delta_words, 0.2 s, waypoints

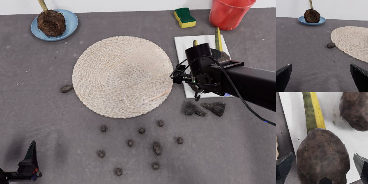R 207 560 405, 19 79 58, 96 -1 -30, 92. L -303 489 152, 2 24 97, 100 -6 -1, 92. Camera 602, 0 84 54, 100 0 0

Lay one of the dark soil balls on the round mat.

R left 2 down 2 away 1 ccw 1 tipleft 1 close 40
